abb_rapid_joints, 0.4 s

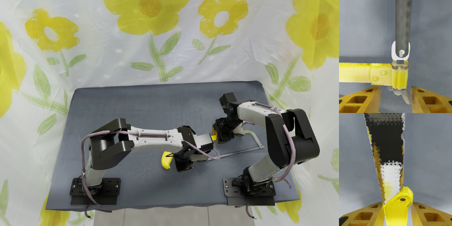R joints 14 91 44 -43 -15 94, 216 -208 15, -7 25 -97, -98 -19 2, 25. L joints -75 117 80 -55 2 1, 93 -44 25, -3 2 -100, -97 -24 2, 29. Camera -146 -14 872, 50 2 -87, 0 -100 -2
T_ROB_R: MoveAbsJ [14.2,91.0,43.5,-42.8,-14.6,93.7], vmax, fine, tool0;
T_ROB_R: g_MoveTo 24.9;
T_ROB_L: MoveAbsJ [-74.8,116.6,80.4,-55.4,1.7,1.3], vmax, fine, tool0;
T_ROB_L: g_MoveTo 28.9;

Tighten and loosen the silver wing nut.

T_ROB_R: MoveAbsJ [14.2,91.1,43.5,-42.8,-14.6,93.8], vmax, fine, tool0;
T_ROB_R: g_MoveTo 0.0;
T_ROB_L: MoveAbsJ [-74.3,114.3,79.8,-55.3,0.8,0.8], vmax, fine, tool0;
T_ROB_L: g_MoveTo 29.5;
